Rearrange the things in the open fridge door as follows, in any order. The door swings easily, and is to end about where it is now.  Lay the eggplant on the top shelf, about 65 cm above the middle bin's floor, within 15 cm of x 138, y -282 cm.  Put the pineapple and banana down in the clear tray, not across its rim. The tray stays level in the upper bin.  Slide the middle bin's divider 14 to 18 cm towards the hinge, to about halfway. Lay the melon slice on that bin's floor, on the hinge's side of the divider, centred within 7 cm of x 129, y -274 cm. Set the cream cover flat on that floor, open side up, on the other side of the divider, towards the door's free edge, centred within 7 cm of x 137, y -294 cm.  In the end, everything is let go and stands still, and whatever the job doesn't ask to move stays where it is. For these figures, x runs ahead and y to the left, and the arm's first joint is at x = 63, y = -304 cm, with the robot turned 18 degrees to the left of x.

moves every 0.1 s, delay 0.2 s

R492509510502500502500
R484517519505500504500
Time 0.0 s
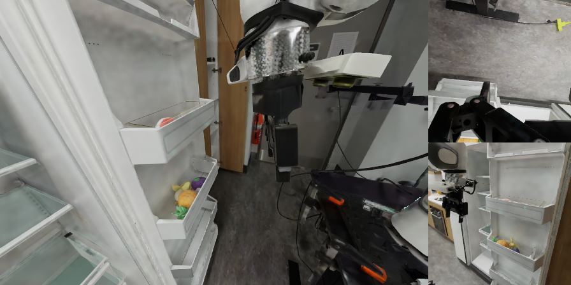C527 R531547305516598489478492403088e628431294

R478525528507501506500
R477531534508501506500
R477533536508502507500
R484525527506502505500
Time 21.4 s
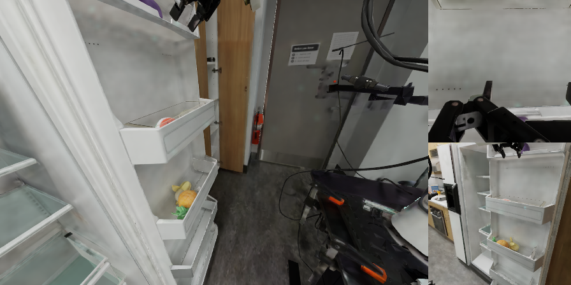C527 R477477366430569520469496405083e625431299

R480542501494495493500
R479543501493495494500
R478542502493494494500
R481529502494495496500
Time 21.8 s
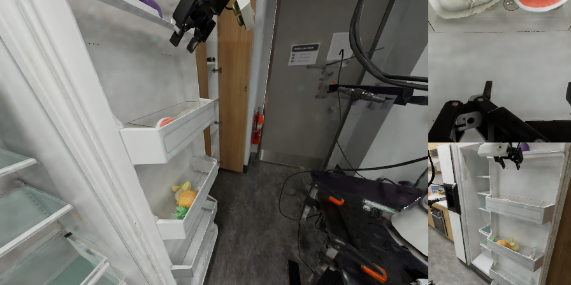C527 R474489365434574515471494405083e620431301

R483529501494494496500
R484532500493494496500
R485537499492493496500
R486529500494494497500
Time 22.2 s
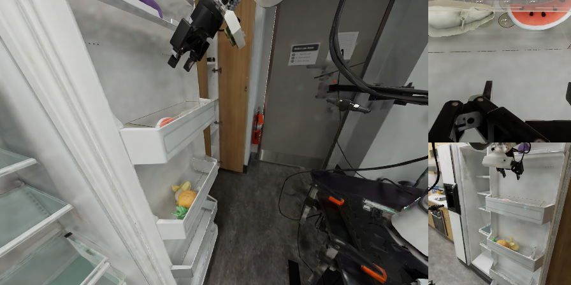C527 R471501365437577508474489404083e613433304

R487527501494494498500
R488523500494494499500
R490521499494494500500
R491518500495494500500
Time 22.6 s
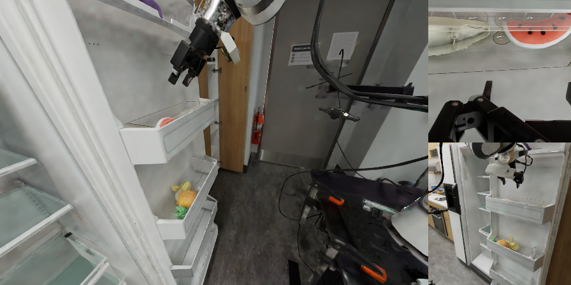C527 R469512364439579500479484404083e607434306

R491513501496495500500
R491510502496495500500
R491507502496496500500
R491507503496496500500
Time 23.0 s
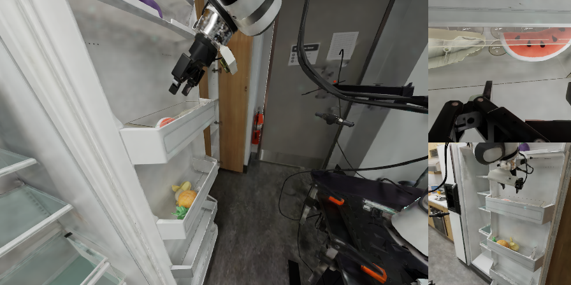C527 R469518364440580495482481403083e604436308

R491506503496496500500
R491507502496496500500
R491506502497496500500
R491504502497497500500
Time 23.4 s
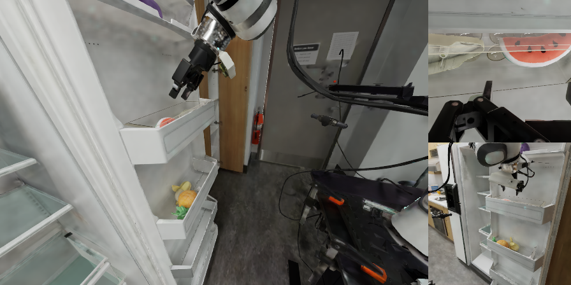C527 R468521364440580492484479404083e602436309

R492501502498497500500
R492498502
R493497502
R494497502
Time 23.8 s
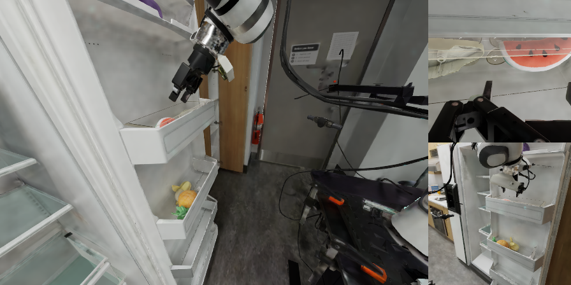C527 R467522364441580491485478404083e601437309

R494497502
R495498503
R496499502
R498500501
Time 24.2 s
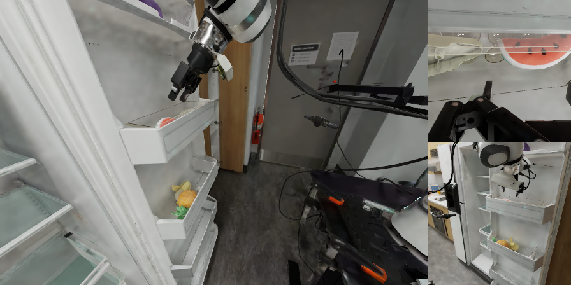C527 R466521364441580489487477404083e600437310

hold
hold
hold
hold
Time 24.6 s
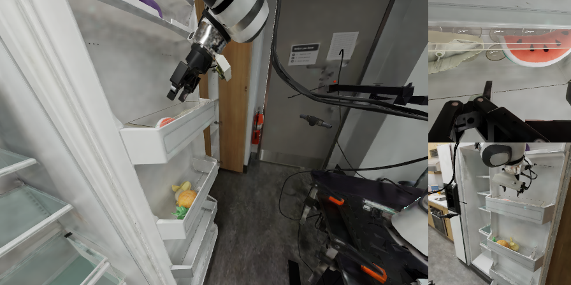C527 R466521364441580489487477404083e599438311

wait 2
R492511498496495498500
R483522497492490497500
R474532498489486494500
R468538501487483493500
R473540499486485492500
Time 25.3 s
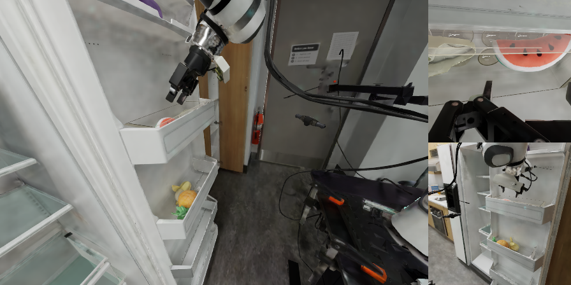C527 R463526361446581476496469405083e594442314

R479539496487488493500
R485528497491493495500
R491520494493496497500
R495513490493497497500
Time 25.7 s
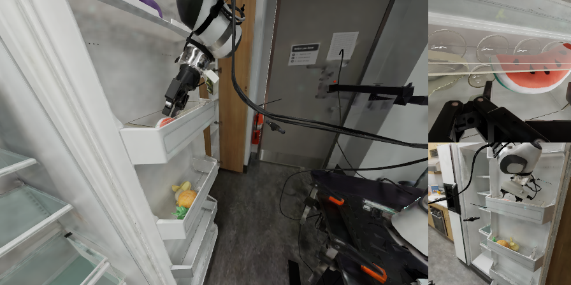C527 R459537359456581461504458409083e585449319

R498507492495499498500
R498505499502503497500
R498505504509507495500
R499504505509513492500
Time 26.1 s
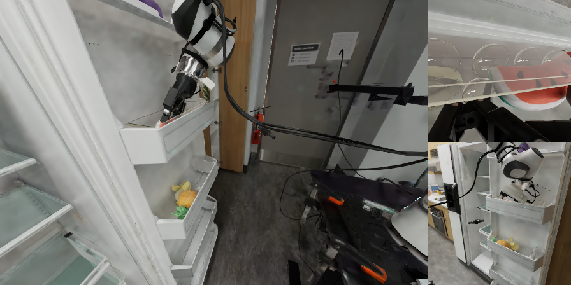C527 R458540356459580456506455411083e581452321

R501504503508517488500
R506503502506520487500
R509502504505522487500
R510503505505522487500
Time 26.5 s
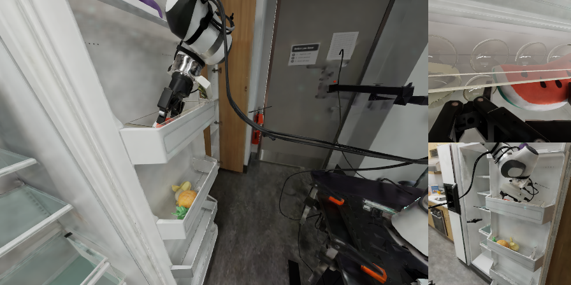C527 R456540357461585466493460409083e580451319

R511503505505521488500
R511503505504519490500
R511503505504517492500
R511504505504512494500
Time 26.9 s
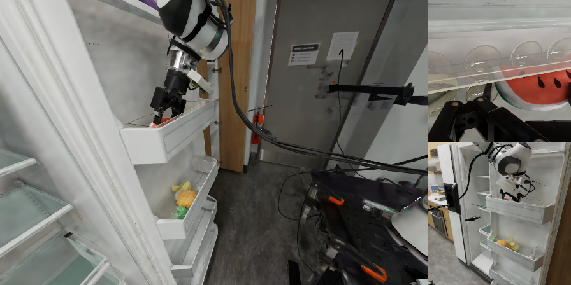C527 R456540357466590475471464411083e580451315

R510504504503508496500
R508504502502499501500
R506504500502490505500
R504503497501483509505
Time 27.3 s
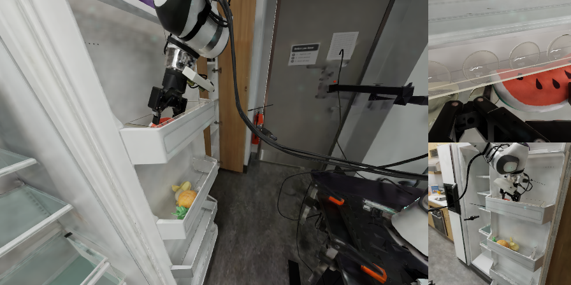C527 R457540357467591477467466412083e580450315

R502503495500480512505
R501503493499479513500
R500502493499480513500
R500502493499482511500
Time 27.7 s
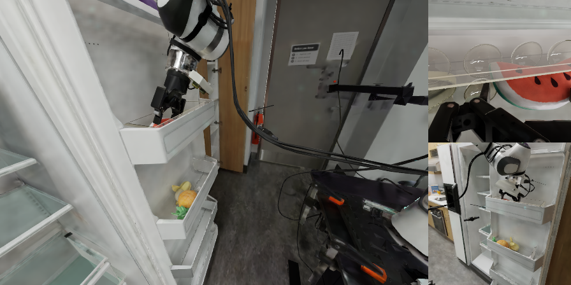C527 R456540356462588471487464408088e580450316

R500502493499485510500
R500502495500490506500
R501503497500495503500
R501502498
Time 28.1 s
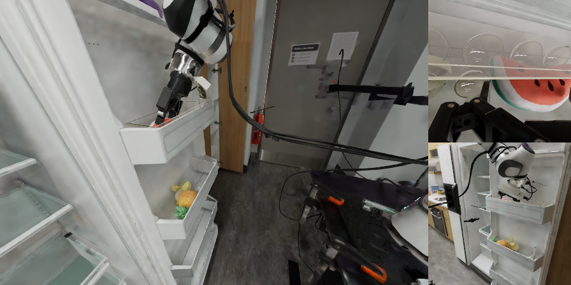C527 R455540355459584464507464407088e581451318

R501502498
R502502499
R502502499
R502502500
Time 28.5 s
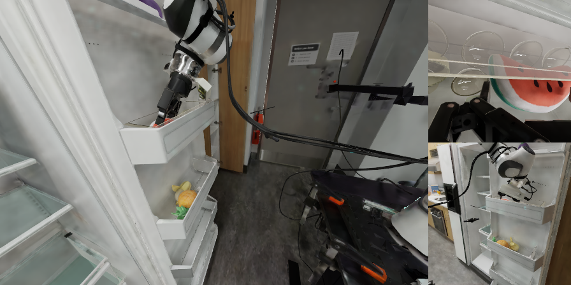C527 R455540354459583464509464407088e581451319

R502502500
R502502500
R501502500
hold
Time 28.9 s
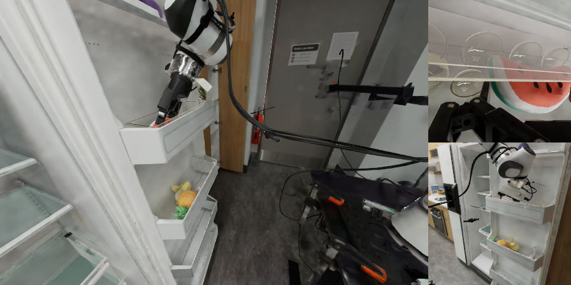C527 R456540354458583463509463408088e581451319

hold
hold
hold
R500500501501500500460
R500500501501500500460
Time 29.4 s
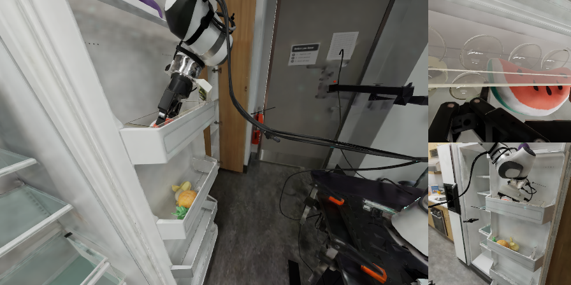C527 R456540354459583463509463408088e581451319

R500500501501500500460
R501500500500500500460
R501500500500500500460
R501501500500500500460
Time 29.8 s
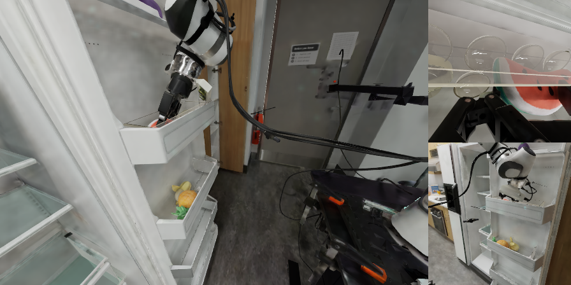C527 R455540354458583463509463407052e581451319

R501501500500500500460
R501501500500500500460
R501500500500500500460
R501500500500500500460
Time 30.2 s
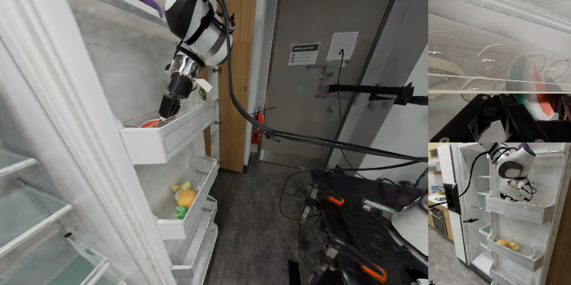C527 R456540354458583463509463407041e581451319

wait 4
R500497501504495502490
R500494503508490505490
R500493504511485506490
R500492505513483507490
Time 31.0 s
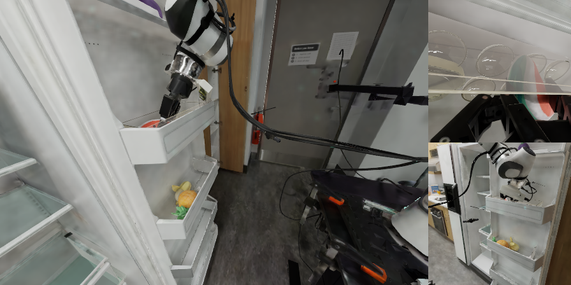C527 R455540354458583464513466407040e582451319

R500491506514482507490
R500490507514482507490
R500485507514484510490
R500479507513487513490
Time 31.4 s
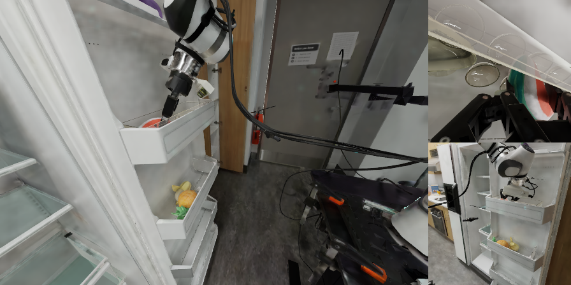C527 R455539356458585469534483407040e583449319

R501471504511492517490
R502465500509496520490
R503463496505501521490
R504464494502503520490
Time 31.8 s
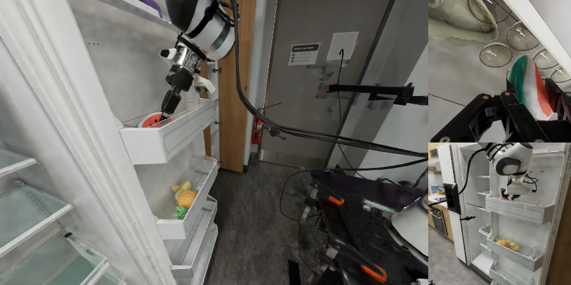C527 R454533359448582475543499410039e586447317

R505469495502503517490
R505473497502502515490
R504481498501501510490
R502487498500500506490
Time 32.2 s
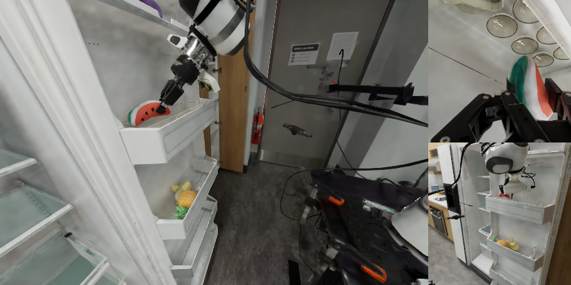C527 R454524358434572479540510409039e592442315

R501491499499500503490
R498493499
R497493499
R497492500
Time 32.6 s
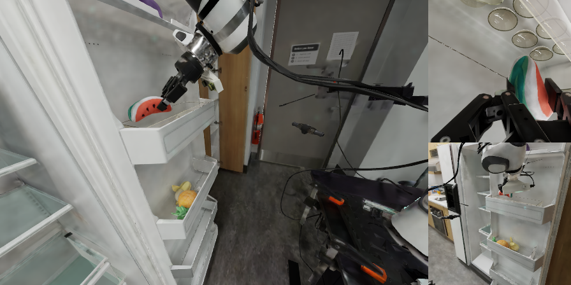C527 R455523357432570480540513409039e595441313

R497493500
R498494500
R498496500
R498498500
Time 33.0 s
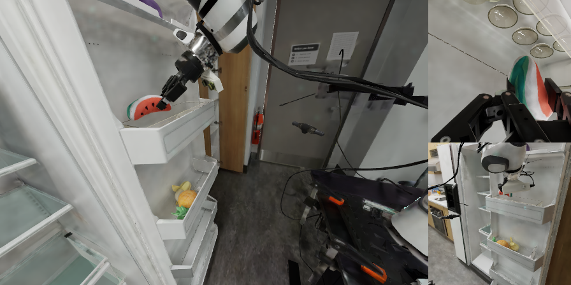C527 R455522357430569479539512409039e595440313

hold
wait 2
R517489498499502498490
R535478497498504496490
R550475495498506493490
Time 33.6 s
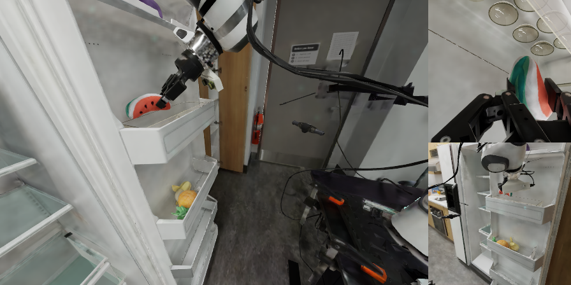C527 R455520358430568480538513409038e598439312

R560477492497506491490
R564482490497506490490
R553491491497505491490
R553498492497505490490
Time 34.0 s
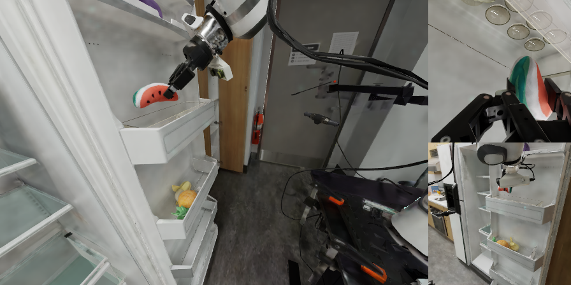C527 R466513357432571482535510407038e605436309

R554503492496506489490
R558504493496507488490
R548503494497506490490
R549505494497506490490
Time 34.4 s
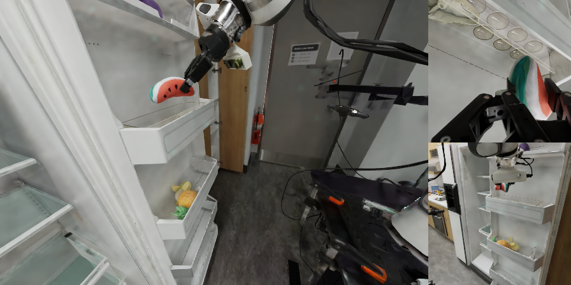C527 R480511355437576482531504405038e616432303

R552508494498507489490
R556511494497508487490
R547509495498507490490
R543516497499509489490
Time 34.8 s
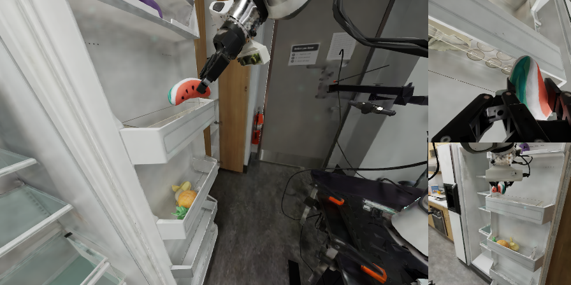C527 R490513354442580484527500404038e622431299

R541525499500510487490
R541534501500512485490
R531527501501510489490
R520531505502511490490
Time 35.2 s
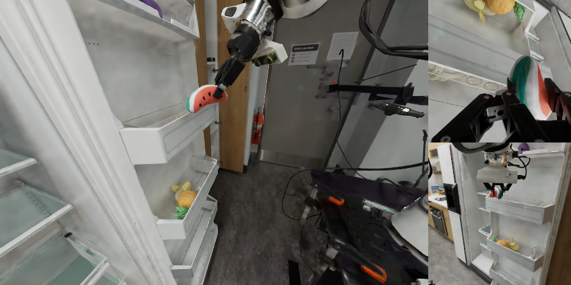C527 R501519353450586487519496402038e627431296

R512535509504512490490
R507543512506513489490
R503536511505511491490
R500539513505511492490
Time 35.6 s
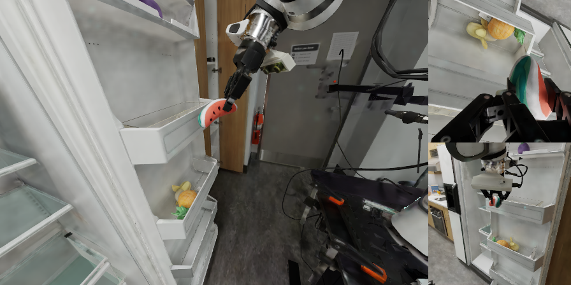C527 R507530354459591493509496400037e626431296

R499541515505512492490
R499546517506513491490
R499538514505511493490
R496538514505511494490
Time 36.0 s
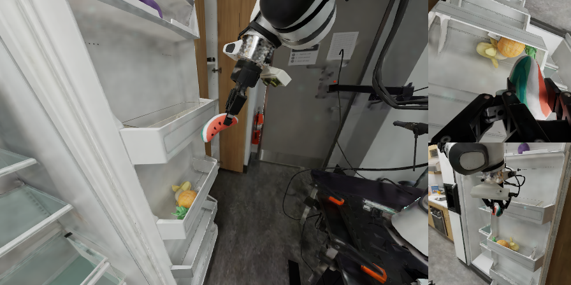C527 R508542357466594500499500400037e620431300

R494539516506512495490
R493543518507514495490
R486544520506515497490
R479544521505515500490
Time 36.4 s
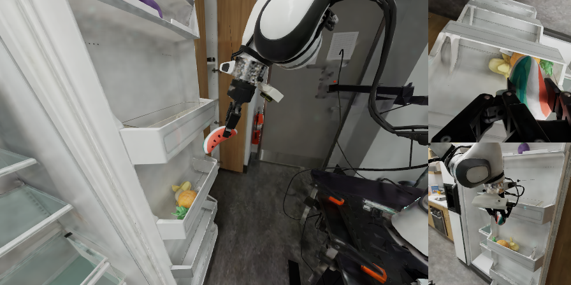C527 R507554361472596509488506401037e612433305

R477536520504513502490
R472533522503513504490
R469533526503513505490
R466534528503513506490
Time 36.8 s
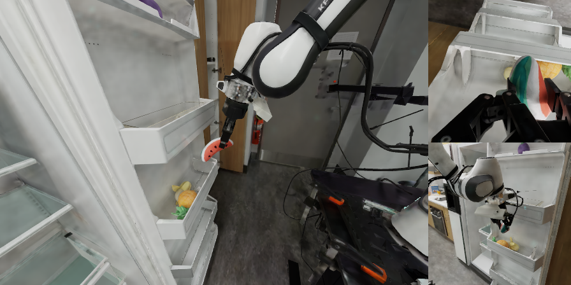C527 R504564365473595515477509403037e604436311

R472528521502510504490
R472531519502510507490
R472533520502510509490
R471537522503511511490
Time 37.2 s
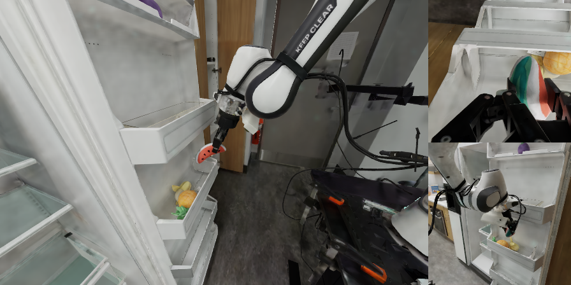C527 R497572372470594519466508406037e595442318

R471542524503512516490
R471544524503512520490
R469545523502512521490
R468545523501512521490
